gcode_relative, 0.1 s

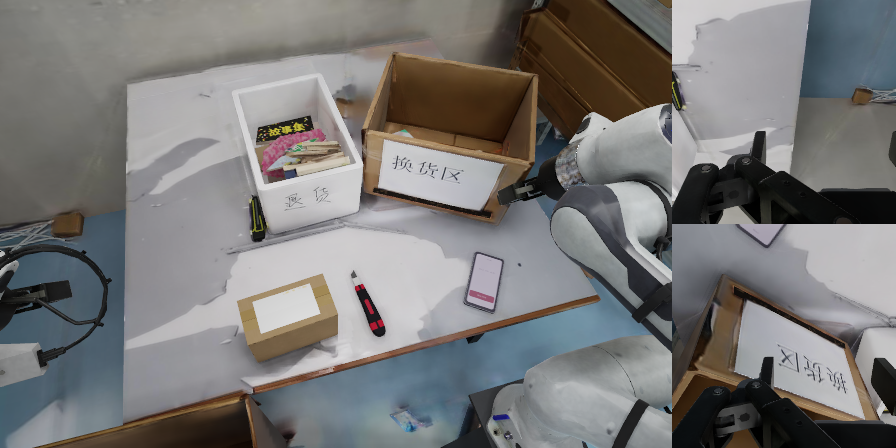R 344 -410 382, 43 2 -90, -3 100 1, 72. L 347 452 406, 49 1 -87, -2 100 0, 88. Camera -38 62 1032, 53 -15 -84, -27 -96 0

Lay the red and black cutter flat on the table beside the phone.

T1 G91 G1 X-0.4 Y21.1 Z-18.7 A0.6 B3.0 C0.7 S60.0
